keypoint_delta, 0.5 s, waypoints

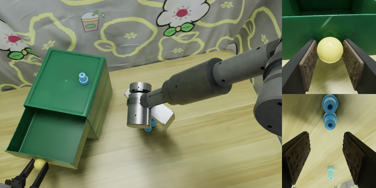R 47 810 342, 16 97 19, -77 1 64, 39. L -276 701 144, 21 42 88, 97 0 -24, 31. Camera 897, 0 89 46, 100 0 0

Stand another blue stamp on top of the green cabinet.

R498518498502500499495500504 L500500500490500503510500498
